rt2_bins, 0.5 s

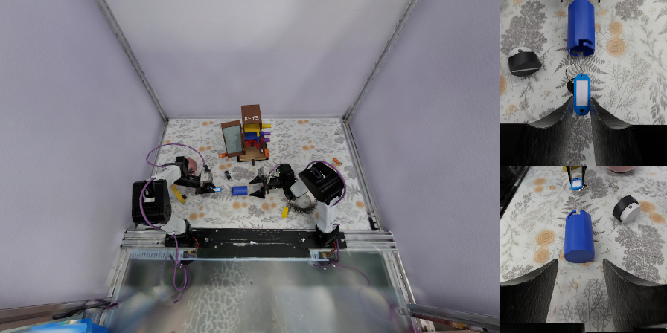R 241 13 44, -2 99 -16, 100 2 -3, 65. L 228 201 63, 4 -86 -52, -100 -4 0, 22. Camera -173 -1 957, 51 2 -86, 1 -100 -2

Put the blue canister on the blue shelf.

0 128 128 128 129 128 128 67 128 128 128 128 129 128 255
